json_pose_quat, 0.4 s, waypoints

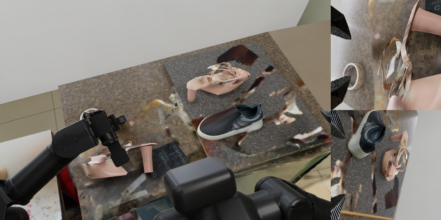R 266 -554 243, 72 39 -58, 47 -88 -1, 95. L 459 174 139, 51 -5 -86, -15 98 -14, 70. Camera -81 129 1017, 52 -16 -84, -30 -95 0
{"right": {"position": [0.266, -0.554, 0.243], "rotation": [0.118, -0.862, -0.214, -0.444], "gripper": 0.095}, "left": {"position": [0.459, 0.174, 0.139], "rotation": [0.262, -0.092, 0.959, -0.049], "gripper": 0.070}}

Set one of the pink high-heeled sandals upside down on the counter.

{"left": {"position": [0.317, 0.115, 0.120], "rotation": [0.263, 0.081, 0.950, -0.149], "gripper": 0.072}}
